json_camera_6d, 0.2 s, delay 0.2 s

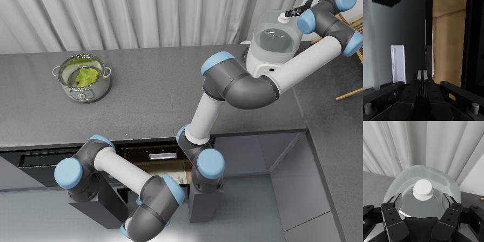R 507 -483 1184, -21 -22 95, 96 -25 15, 66. L -126 431 1591, -12 -21 97, -4 -98 -22, 1. Camera 1917, 0 -51 -86
{"right": {"position": [0.507, -0.483, 1.184], "rotation": [-0.205, -0.942, -0.266, 0.957, -0.251, 0.149], "gripper": 0.066}, "left": {"position": [-0.126, 0.431, 1.591], "rotation": [-0.991, 0.069, -0.111, -0.043, -0.975, -0.216], "gripper": 0.001}}

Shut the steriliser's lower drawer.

{"right": {"position": [0.507, -0.483, 1.184], "rotation": [-0.205, -0.942, -0.267, 0.957, -0.251, 0.148], "gripper": 0.066}, "left": {"position": [-0.112, 0.431, 1.636], "rotation": [-0.998, 0.058, -0.029, -0.036, -0.866, -0.498], "gripper": 0.000}}
